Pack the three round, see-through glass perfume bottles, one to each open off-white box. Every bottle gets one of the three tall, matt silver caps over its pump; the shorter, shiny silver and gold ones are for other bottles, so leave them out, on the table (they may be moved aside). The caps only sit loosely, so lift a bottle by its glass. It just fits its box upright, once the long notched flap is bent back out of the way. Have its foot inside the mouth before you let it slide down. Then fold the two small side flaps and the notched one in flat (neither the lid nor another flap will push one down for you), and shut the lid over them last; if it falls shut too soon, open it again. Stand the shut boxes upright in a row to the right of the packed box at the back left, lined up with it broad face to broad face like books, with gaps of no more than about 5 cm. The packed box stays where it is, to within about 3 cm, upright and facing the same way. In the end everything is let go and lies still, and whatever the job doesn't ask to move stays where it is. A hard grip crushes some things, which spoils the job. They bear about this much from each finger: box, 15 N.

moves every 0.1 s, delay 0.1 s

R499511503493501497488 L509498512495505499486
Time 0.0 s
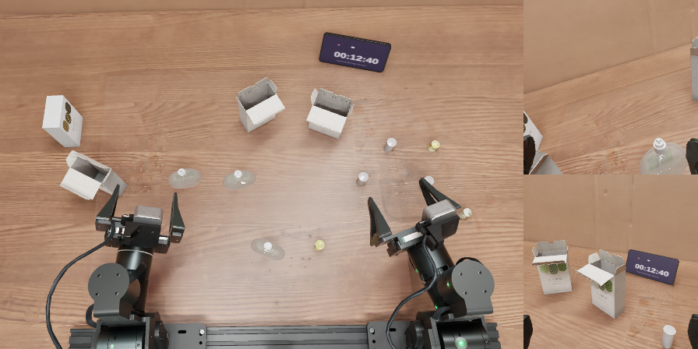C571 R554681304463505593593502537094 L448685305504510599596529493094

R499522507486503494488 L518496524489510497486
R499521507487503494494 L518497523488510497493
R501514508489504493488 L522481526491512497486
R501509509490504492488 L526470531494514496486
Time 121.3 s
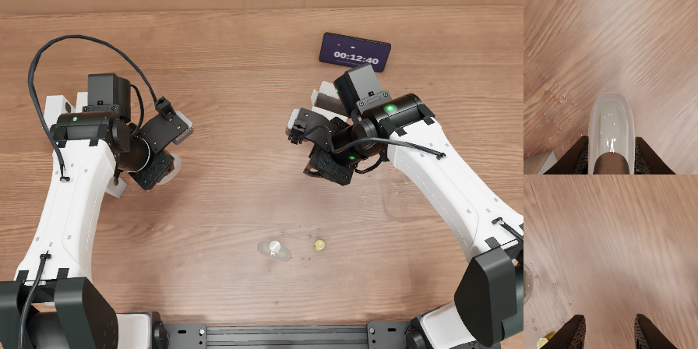C571 R519692318453588502533516593031 L453693319523595520573497432028

R499502466506503497509 L493466507508485500500
R496503458506502497505 L493464508508483500500
R500500470505503497500 L494466508508486501500
R500501471505503497509 L494466508507486501500
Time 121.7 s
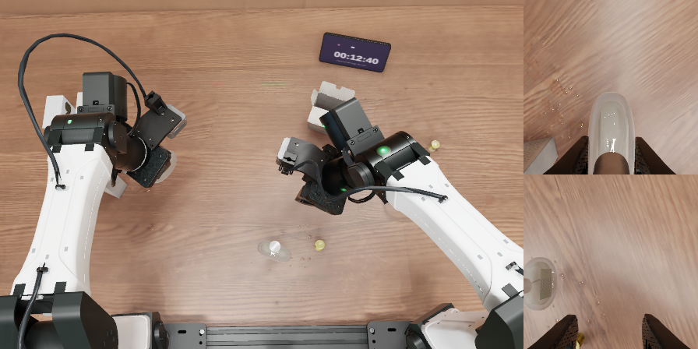C571 R516692306454589505532512594040 L452689319520595523582497442028

R499504468506504497509 L493466507507485501500
R497505459506503497505 L492464507508483501500
R501503472506504497500 L494467507508486501500
R501503475505505498509 L494466506508486501500
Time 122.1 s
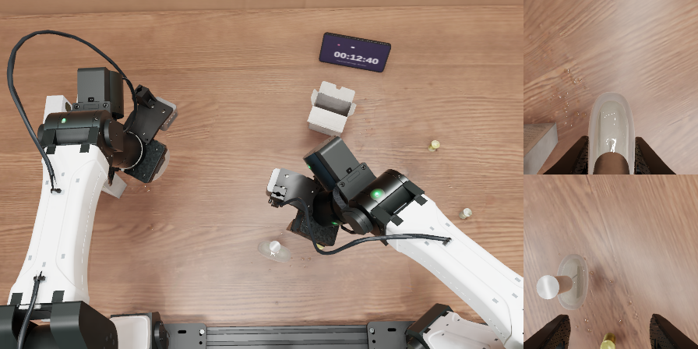C571 R512693294455589507531508595049 L450686319515596525589498455028

R498505472505505497509 L494465506508485501500
R495506464504504498505 L493463505508483501500
R499503477505505499500 L494465506509487501500
R506503492504506499500 L491465506509484501500
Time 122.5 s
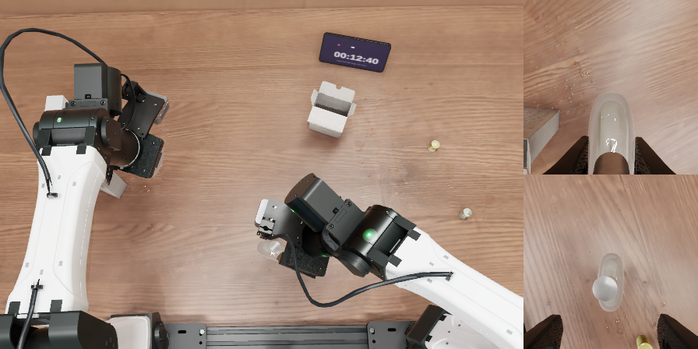C571 R508694282456589507529507595058 L449682320511596527595498468028

R508502502504506499500 L489463504508480501500
R508502504504504499500 L484464504507475501500
R507501503504503499500 L480466506507472501500
R507501502504502499500 L476471506507471502500
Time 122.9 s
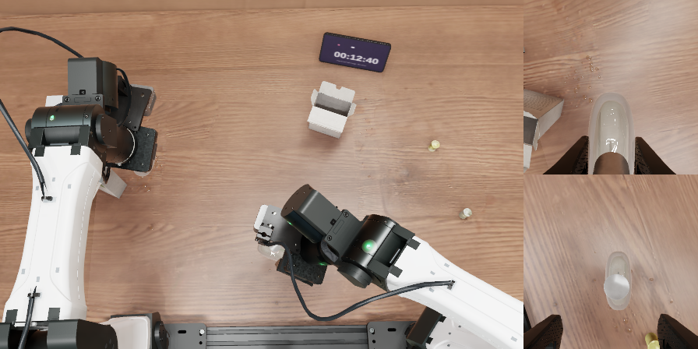C571 R508694281457590509533506594058 L446678320506596528599498486028

R507501502504502499500 L474475505506470502500
R506501502504501500500 L470478504505469502500
R504500501 L468480504505469502500
R502500500 L467483505505470503500
